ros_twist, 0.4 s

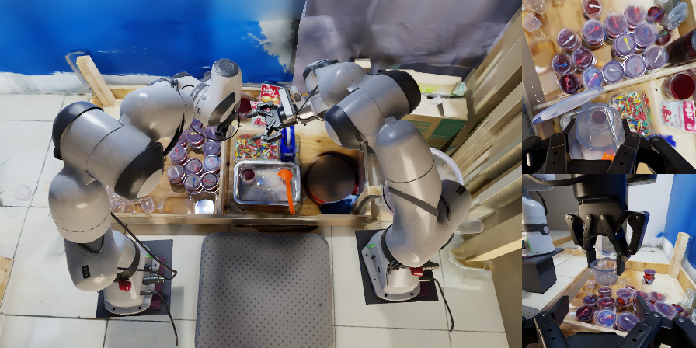R 443 20 286, -17 96 -22, 98 17 0, 88. L 429 104 300, 3 10 -99, 95 -32 0, 59. Camera -256 6 1489, 40 -1 -92, -5 -100 -1

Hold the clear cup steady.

right_twist: {linear: {x: 0.000, y: 0.000, z: 0.000}, angular: {x: 0.00, y: 0.00, z: 0.00}}
right_gripper: {position: 0.088}
left_twist: {linear: {x: 0.002, y: 0.001, z: 0.001}, angular: {x: 0.00, y: 0.00, z: 0.00}}
left_gripper: {position: 0.019}
